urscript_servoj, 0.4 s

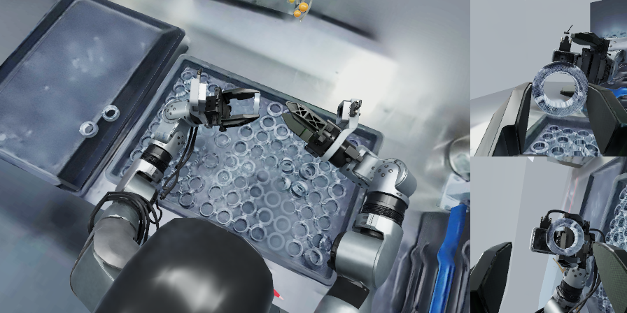R joints -89 -22 17 74 75 70 57, 368 40 229, 17 98 8, 18 5 -98, 61. L joints -44 33 -6 35 -53 -16 -72, 360 105 210, 38 -83 41, -89 -44 -6, 42. Camera 102 -3 710, 28 16 -94, 50 -87 0
servoj([-1.5547, -0.3876, 0.3008, 1.2845, 1.3164, 1.2257, 0.9994]) # right
rq_move(63) # right
servoj([-0.7751, 0.5728, -0.1082, 0.6101, -0.9310, -0.2846, -1.2568]) # left
rq_move(123) # left

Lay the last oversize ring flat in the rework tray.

servoj([-1.5191, -0.4939, 0.3128, 1.2052, 1.3199, 1.3061, 1.0539]) # right
rq_move(60) # right
servoj([-0.5710, 0.7470, -0.0450, 0.4545, -1.0038, -0.1506, -1.2079]) # left
rq_move(178) # left
